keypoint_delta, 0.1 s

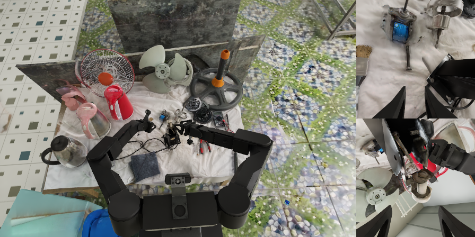R -10 1164 606, -79 37 49, -61 -51 -60, 60. L -181 1290 659, 52 78 36, 81 -32 -48, 24. Camera 1385, -1 87 49, 100 1 0

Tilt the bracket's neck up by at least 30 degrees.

R507494497503500505497496500 L500500500504498498496501502
